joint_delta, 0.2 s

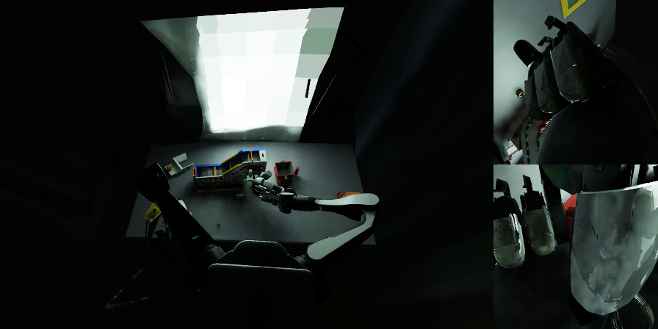R joints -23 -67 35 -51 -62 136, 387 8 145, 74 67 -4, -18 26 95, 51, tips 29 109 75, 31 33 81, 27 73 8, 43 70 -3, 56 69 -17. L joints 90 -44 21 102 88 -96, 199 364 56, 10 -15 -98, 81 59 -1, 38, tips 26 -101 81, 27 -37 83, 22 -72 16, 38 -71 6, 54 -70 -5. Camera -198 31 1221, 54 4 -84, 9 -100 2

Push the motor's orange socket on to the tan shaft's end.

R500502514509532497451t500500500i500500500 L500500500500500500499t500500500i500500500m500500500r500500500
